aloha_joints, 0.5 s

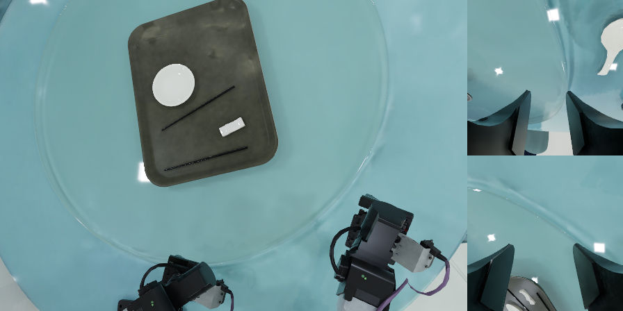R joints -20 78 60 -42 12 85, 315 -347 115, 38 -36 -85, -85 22 -48, 69. L joints -54 75 48 -62 -13 49, 155 124 56, 19 11 -98, -96 24 -15, 41. Camera 304 -209 909, 17 22 -96, 4 -98 -21
[-0.942, 1.303, 0.831, -1.081, -0.219, 0.857, 0.47, -0.352, 1.358, 1.039, -0.732, 0.208, 1.481, 0.80]

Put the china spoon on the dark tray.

[-1.088, 1.351, 0.685, -1.132, -0.138, 0.576, 0.48, -0.352, 1.358, 1.039, -0.732, 0.208, 1.481, 0.80]
